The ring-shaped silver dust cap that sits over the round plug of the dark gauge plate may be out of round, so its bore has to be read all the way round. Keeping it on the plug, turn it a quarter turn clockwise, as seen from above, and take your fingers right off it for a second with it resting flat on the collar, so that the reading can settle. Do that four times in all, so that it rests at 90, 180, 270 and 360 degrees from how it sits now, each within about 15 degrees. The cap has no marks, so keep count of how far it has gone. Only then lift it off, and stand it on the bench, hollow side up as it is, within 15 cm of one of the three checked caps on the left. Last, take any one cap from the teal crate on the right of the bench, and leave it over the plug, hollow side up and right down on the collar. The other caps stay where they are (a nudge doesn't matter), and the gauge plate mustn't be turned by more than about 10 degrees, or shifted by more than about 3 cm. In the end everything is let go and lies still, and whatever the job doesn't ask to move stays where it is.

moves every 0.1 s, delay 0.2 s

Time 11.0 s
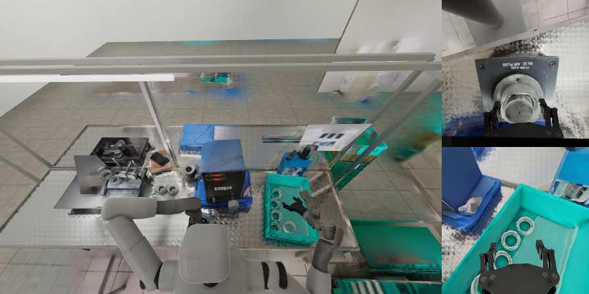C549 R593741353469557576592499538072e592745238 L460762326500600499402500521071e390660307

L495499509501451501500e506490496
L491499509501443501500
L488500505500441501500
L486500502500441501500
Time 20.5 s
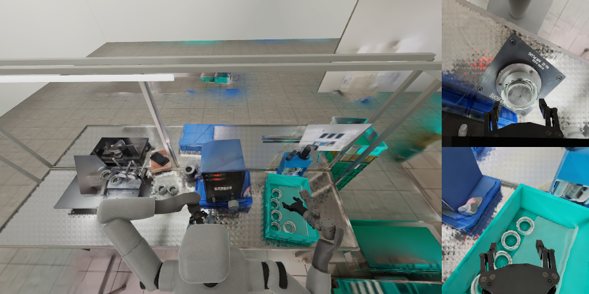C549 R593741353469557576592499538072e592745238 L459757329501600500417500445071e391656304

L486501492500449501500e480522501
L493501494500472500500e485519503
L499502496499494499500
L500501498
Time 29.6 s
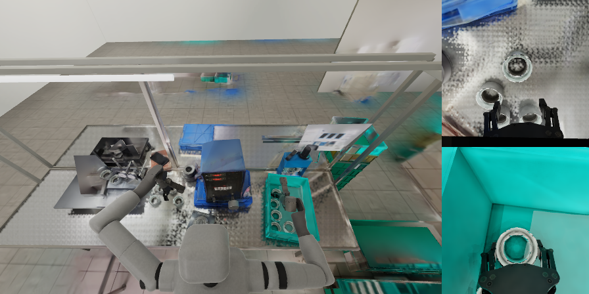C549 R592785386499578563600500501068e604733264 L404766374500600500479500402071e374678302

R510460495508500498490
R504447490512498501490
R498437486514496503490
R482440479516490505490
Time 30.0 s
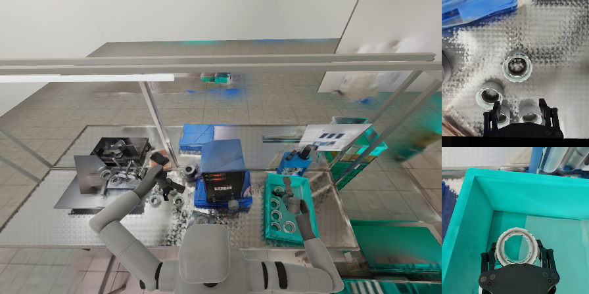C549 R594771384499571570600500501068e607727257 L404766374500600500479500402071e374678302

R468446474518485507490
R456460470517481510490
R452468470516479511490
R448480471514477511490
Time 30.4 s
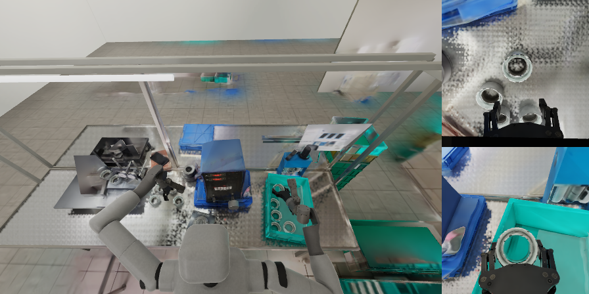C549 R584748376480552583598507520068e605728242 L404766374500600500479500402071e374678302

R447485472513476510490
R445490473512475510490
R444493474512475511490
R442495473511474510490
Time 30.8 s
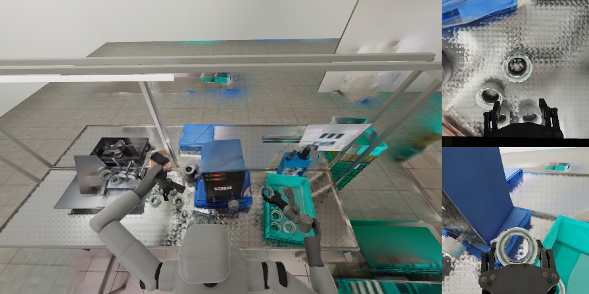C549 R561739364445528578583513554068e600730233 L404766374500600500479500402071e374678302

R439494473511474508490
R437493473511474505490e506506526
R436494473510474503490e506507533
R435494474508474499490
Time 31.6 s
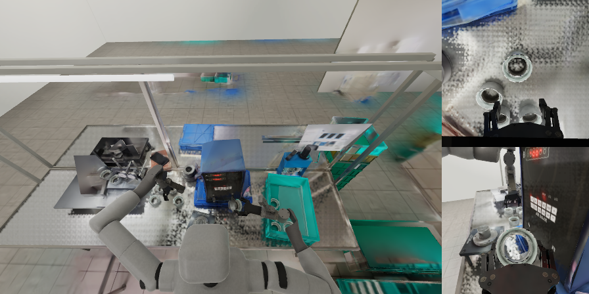C549 R510737343403508523523502597068e604733254 L404766374500600500479500402071e374678302

R439499479505482478490e478515568
R443497481505484476490
R447499483504486474490
R450501484505487474490
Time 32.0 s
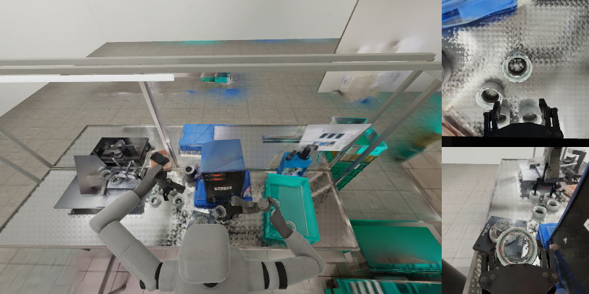C549 R486741334407537498496496600068e598736278 L404766374500600500479500402071e374678302

R450504484505486475490
R459508487504488479490
R467510490503491483490
R480513495502495489490e477473527
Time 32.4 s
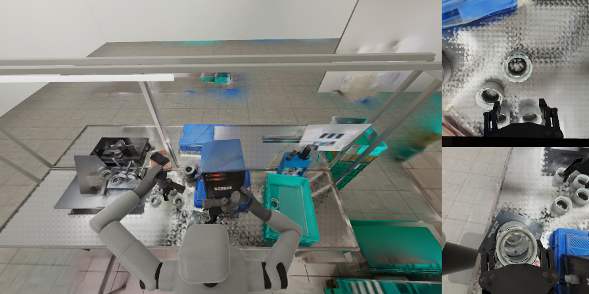C549 R467744328428568485478498597068e582731309 L404766374500600500479500402071e374678302

R488514497501497494490e490480514
R496509501
R498502499
hold
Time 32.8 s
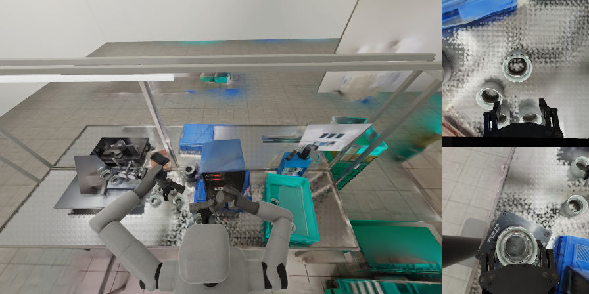C549 R459750326440578482471500596068e573723320 L404766374500600500479500402071e374678302

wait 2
R500500499
R501502499
R501507499
R501512500
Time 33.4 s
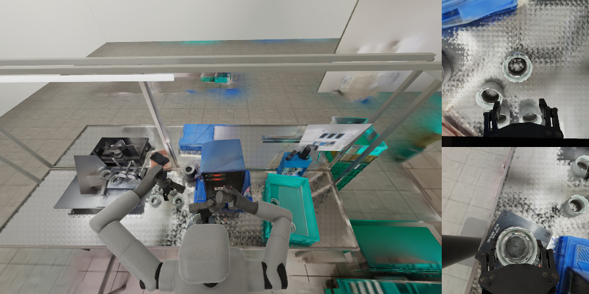C549 R459750326440578482471500596068e573722321 L404766374500600500479500402071e374678302

R501516500e506499497
R501517500e507499497
R502518501
R501518501
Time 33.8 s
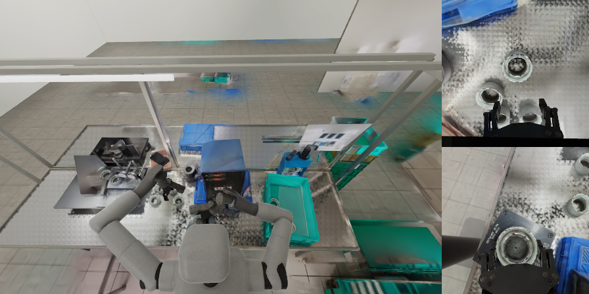C549 R459755325440578482471500596068e574723320 L404766374500600500479500402071e374678302

R501517500
R501514500
R501510500
R501507500
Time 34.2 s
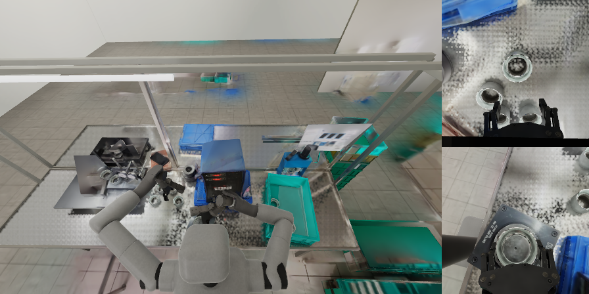C549 R459761326440578482471500596068e574725318 L404766374500600500479500402071e374678302

R501504501
R501502501
hold
hold
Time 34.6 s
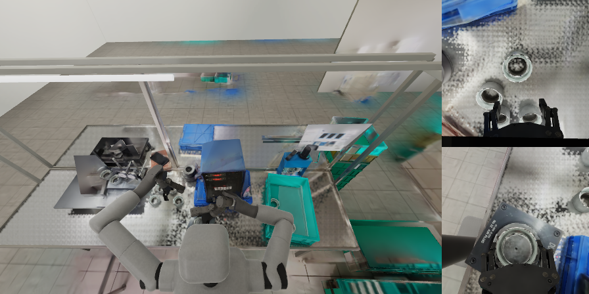C549 R459763326440578482471500596068e575726318 L404766374500600500479500402071e374678302

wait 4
R500500500500500500514
R500500500500500500505
R501491500
R503483501
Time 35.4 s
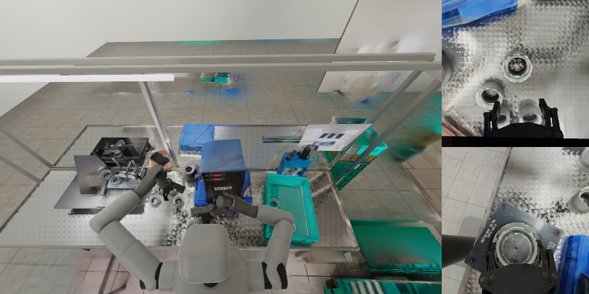C549 R459763326440578482471500596069e575725318 L404766374500600500479500402071e374678302

R508469503
R512460505
R523462510
R532469513
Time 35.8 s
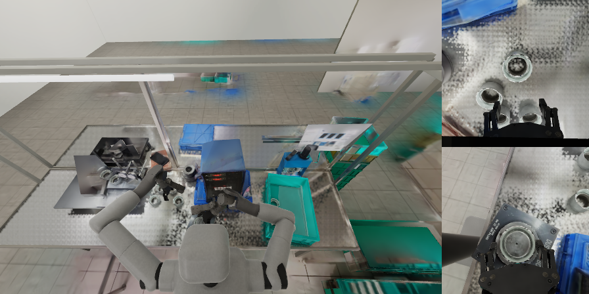C549 R461755326440578481471501596071e577722318 L404766374500600500479500402072e374678302

R529480512e526473491
R520486508e520476493
R511495505
R504498501
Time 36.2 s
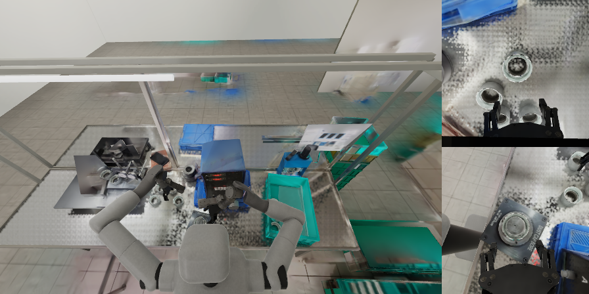C549 R472744329440578481471500596072e584713317 L404766374500600500479500402072e374678302

hold
hold
hold
hold
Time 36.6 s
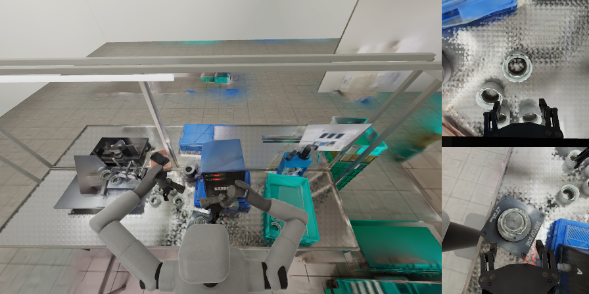C549 R474743330440578482471500596072e586710316 L404766374500600500479500402072e374678302

hold
hold
hold
hold
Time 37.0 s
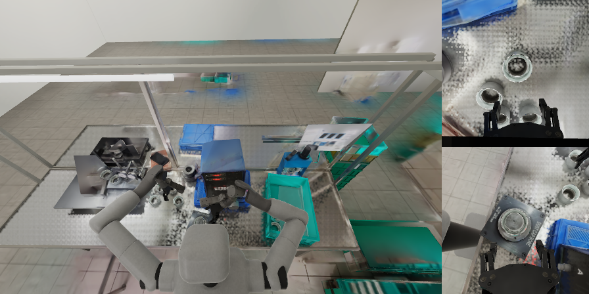C549 R474743330440578482471500596072e586710316 L404766374500600500479500402072e374678302

hold
hold
hold
hold
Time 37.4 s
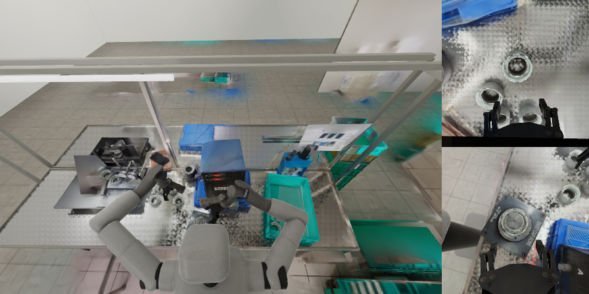C549 R474743330440578482471500596072e586710316 L404766374500600500479500402072e374678302

done
